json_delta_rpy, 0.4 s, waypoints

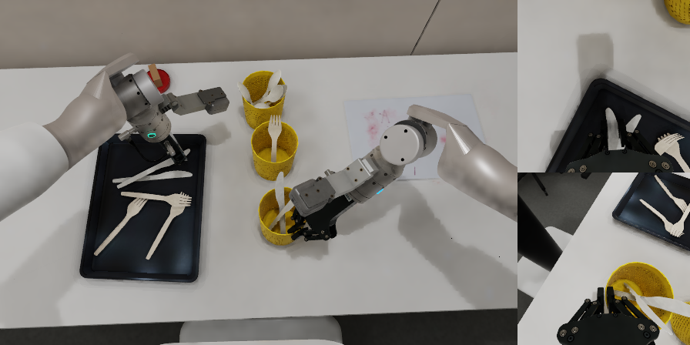R 334 -78 102, -33 62 -71, 88 48 1, 5. L 528 149 29, 6 -12 -99, -87 -49 1, 15. Camera 149 -10 852, 38 -1 -93, -3 -100 0

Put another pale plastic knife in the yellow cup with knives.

{"right": {"position": {"x": 0.0, "y": 0.0, "z": -0.1}, "rotation": {"roll": 0.1, "pitch": 0.0, "yaw": 0.0}, "grip": 0.00}, "left": {"position": {"x": 2.3, "y": 0.4, "z": 38.5}, "rotation": {"roll": 0.0, "pitch": -0.2, "yaw": 0.0}, "grip": 0.00}}
